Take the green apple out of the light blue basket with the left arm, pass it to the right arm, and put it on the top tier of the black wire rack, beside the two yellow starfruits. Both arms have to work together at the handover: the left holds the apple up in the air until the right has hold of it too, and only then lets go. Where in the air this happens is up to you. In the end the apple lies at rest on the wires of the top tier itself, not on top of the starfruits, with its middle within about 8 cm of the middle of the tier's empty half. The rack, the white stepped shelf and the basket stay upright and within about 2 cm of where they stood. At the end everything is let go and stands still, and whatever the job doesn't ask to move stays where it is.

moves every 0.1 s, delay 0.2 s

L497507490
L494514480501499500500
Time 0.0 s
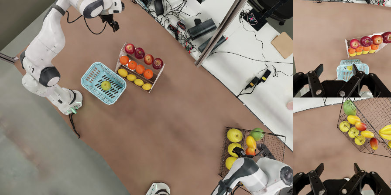C584 R628770192496600497558500418089e544724117 L439771390493600495574501433089e361726312

L490521469
L487525459503499500500
L484526453504498500500
L485519461504498499500
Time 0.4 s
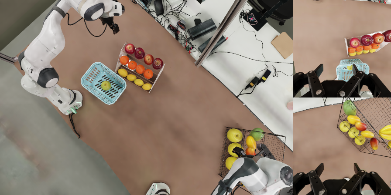C584 R628770192496600497558500418089e544724117 L438776386492600494574502433089e359724308

L483520462504498499500
L482522462505498499500
L482527459505498499500
L486521466504499500500
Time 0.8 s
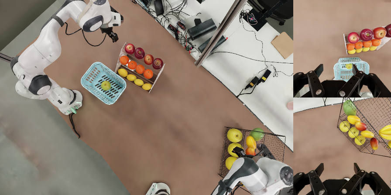C584 R628770192496600497558500418089e544724117 L435782375492600496575503434089e352721300

L485522465504499500500
L485522465505498499500
L484526461505498499500
L487520469504498499500
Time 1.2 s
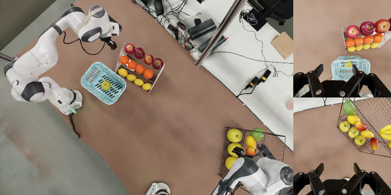C584 R628770192496600497558500418089e544724117 L432789366491600497575505435089e345720292

L486520467504498499500
L486521465505498498500
L486525461505498498500
L488519468504498498500
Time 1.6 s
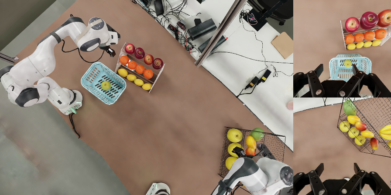C584 R628770192496600497558500418089e544724117 L429796355490600500576507436089e338720285

L488520466504498498500
L487521465504498498500
L487525460504498498500
L490519467503498497500
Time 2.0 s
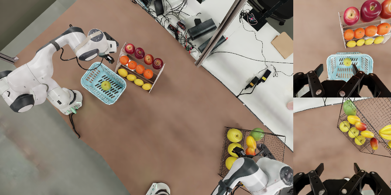C584 R628770192496600497558500418089e544724117 L425803346489599503577510436089e333721279

L490520466503498497500
L489521465503498497500
L488524461503498497500
L491519468503498497500
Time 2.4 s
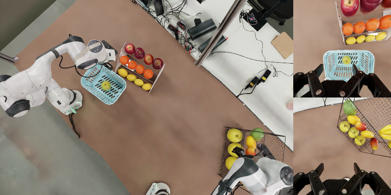C584 R628770192496600497558500418089e544724117 L423808338489599504577511437089e328723274

L490521469503498497500
L489524469503498497500
L488530466503498497500
L491524473503498497500
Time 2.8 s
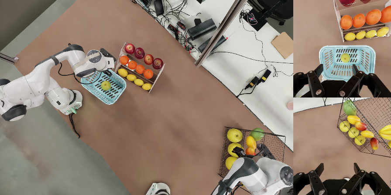C584 R628770192496600497558500418089e544724117 L420816328488599506577513438089e322725270

L491527475503498497500
L491530476503498497500
L491536474502498497500
L493528480502499497500
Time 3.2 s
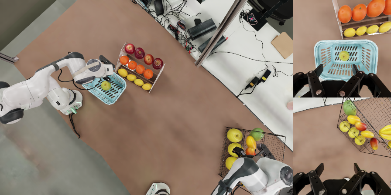C584 R628770192496600497558500418089e544724117 L417823322488599508578514439089e319727267

L493532483502499497500
L493535486502499497500
L493541485502498497500
L494532488501498498500
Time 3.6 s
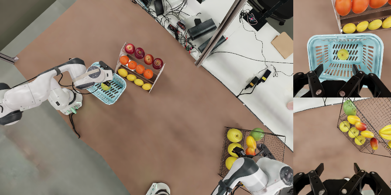C584 R628770192496600497558500418089e544724117 L414835317489599509578515439089e317728266

L495535491
L497538494
L498543495
L499537494
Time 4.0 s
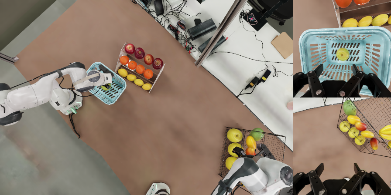C584 R628770192496600497558500418089e544724117 L412845316489599511579515440089e319727267

L500533495
L501528496
L502525498
L501523499
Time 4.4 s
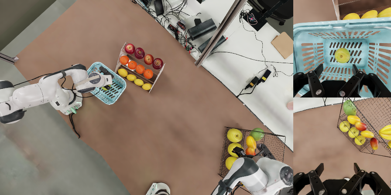C584 R628770192496600497558500418089e544724117 L411854315489599510579515440089e323725269

L501519499
L501516500
L502514501
L502512502
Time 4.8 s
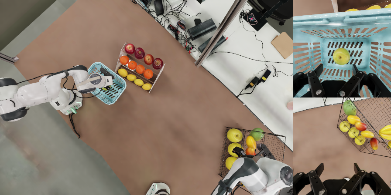C584 R628770192496600497558500418089e544724117 L410859315489599509579514440089e327724272

L501512502
L501512502
L501509502
L501506502
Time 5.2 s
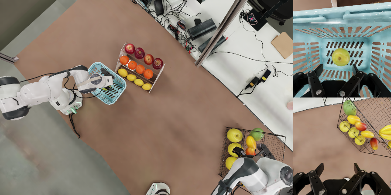C584 R628770192496600497558500418089e544724117 L410862315490599509579514440089e330723273

L502504502
L502502502
L501502502
hold
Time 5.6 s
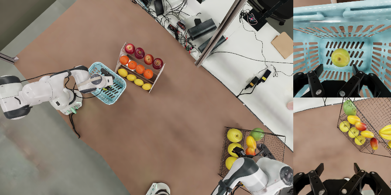C584 R628770192496600497558500418089e544724117 L410864315490599509579513440089e332722274

hold
hold
hold
hold
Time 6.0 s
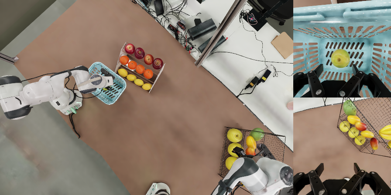C584 R628770192496600497558500418089e544724117 L410864315490599510579514441089e332722274

hold
L500515500500501498500
L501529500500501497500
L499531499
L498535498499500499500
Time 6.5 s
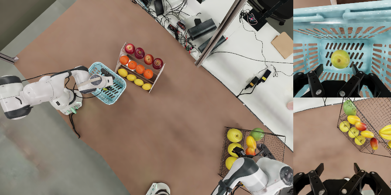C584 R628770192496600497558500418089e544724117 L411866316493599511579513440089e335722275

L500533498
L500531499
L501525498
L501522498
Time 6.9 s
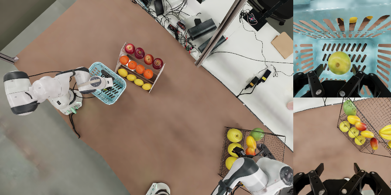C584 R628770192496600497558500418089e544724117 L410876316494599512579512440089e344721281

L501518498
L502515499
L502512500
L503511500
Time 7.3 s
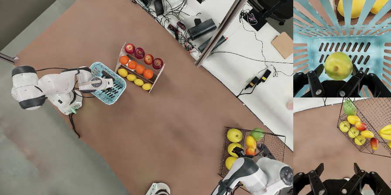C584 R628770192496600497558500418089e544724117 L409882316494599511579512440089e353721287

L504510501
L504510501
L505508501
L505506501
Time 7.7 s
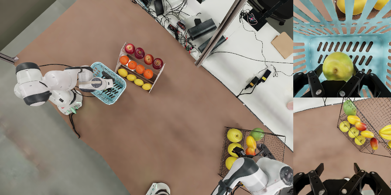C584 R628770192496600497558500418089e544724117 L409885316494599512579512439089e356722291

L505503501
L505501501
L504500502
L504499502
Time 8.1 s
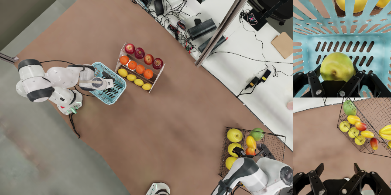C584 R628770192496600497558500418089e544724117 L409886316494599510579511440089e358722295

L503499502
L502499502
hold
hold
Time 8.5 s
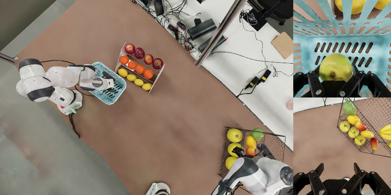C584 R628770192496600497558500418089e544724117 L410886316494599510579511440089e358722295

L498500500
L498500500
L498500500
L498500500
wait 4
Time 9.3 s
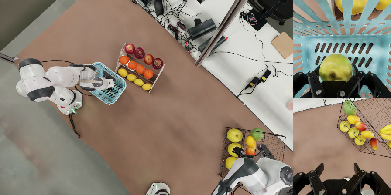C584 R628770192496600497558500418089e544724117 L410886316494599510580511440089e358722295

hold
L500500500500501499460
L500500500500501499460
L500500500500501499460
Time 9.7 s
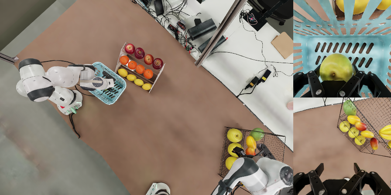C584 R628770192496600497558500418089e544724117 L410886316494599510580511441084e358722295

L500500500500500499460
L500500500499500499460
L500500500499500499460
hold
